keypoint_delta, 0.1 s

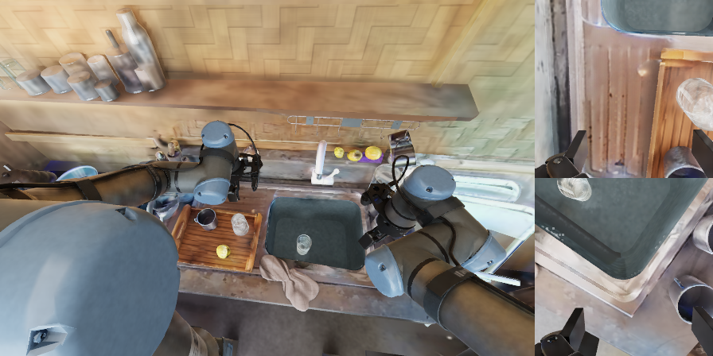R 296 683 248, 0 100 0, 89 0 45, 88. L -133 692 452, 2 99 14, -7 14 -99, 87. Camera 1055, -4 82 58, 100 4 0

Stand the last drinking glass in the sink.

R500500500504500502496500498 L495519451456492481539514470
